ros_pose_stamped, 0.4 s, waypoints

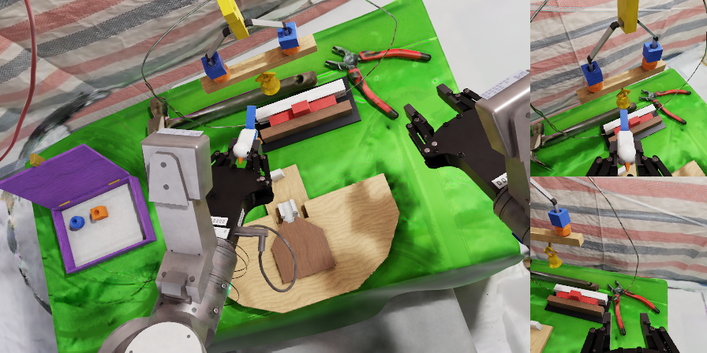R 403 -224 206, 86 21 -47, 23 -97 -2, 34. L 421 -11 230, 75 -33 -57, -41 -91 -1, 18. Camera 278 -105 713, 21 16 -96, -29 -93 -22
right_pose: {position: {x: 0.4029, y: -0.2237, z: 0.2056}, orientation: {x: -0.852, y: -0.092, z: -0.511, w: 0.066}}
right_gripper: {position: 0.0344}
left_pose: {position: {x: 0.4206, y: -0.0106, z: 0.2305}, orientation: {x: 0.866, y: -0.188, z: 0.454, w: 0.093}}
left_gripper: {position: 0.0182}

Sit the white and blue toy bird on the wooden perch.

right_pose: {position: {x: 0.4022, y: -0.2240, z: 0.2053}, orientation: {x: -0.852, y: -0.092, z: -0.511, w: 0.067}}
right_gripper: {position: 0.0345}
left_pose: {position: {x: 0.4662, y: -0.0453, z: 0.2783}, orientation: {x: 0.868, y: -0.110, z: 0.481, w: 0.053}}
left_gripper: {position: 0.0000}
